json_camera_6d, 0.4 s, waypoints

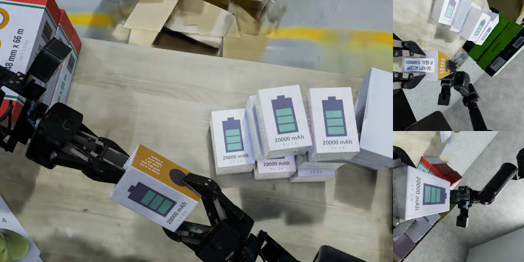R -33 98 686, -77 -63 10, 52 -71 -48, 73. L -118 53 663, 85 48 20, -9 52 -85, 25. Camera 899, 0 -30 -95
{"right": {"position": [-0.033, 0.098, 0.686], "rotation": [-0.373, 0.322, -0.870, 0.515, -0.708, -0.483], "gripper": 0.073}, "left": {"position": [-0.118, 0.053, 0.663], "rotation": [0.513, -0.705, -0.489, -0.091, 0.522, -0.848], "gripper": 0.025}}

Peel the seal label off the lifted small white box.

{"right": {"position": [-0.034, 0.099, 0.686], "rotation": [-0.371, 0.320, -0.872, 0.516, -0.710, -0.480], "gripper": 0.056}, "left": {"position": [-0.122, 0.050, 0.659], "rotation": [0.517, -0.701, -0.491, -0.093, 0.524, -0.847], "gripper": 0.016}}
